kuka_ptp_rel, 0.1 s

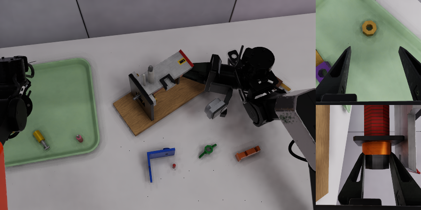R joints 15 134 -66 -62 55 -97, 468 -70 100, 30 95 0, 1 0 100, 30. L joints -3 119 -84 16 32 -40, 477 378 72, 54 49 -68, 70 -72 4, 62. Camera 71 47 912, 36 -5 -93, -14 -99 0

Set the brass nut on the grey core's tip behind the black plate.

R: GRIP(18.8)
L: PTP_REL {A1 0.08, A2 1.08, A3 -1.89, A4 1.68, A5 0.64, A6 -0.90}
L: GRIP(60.2)
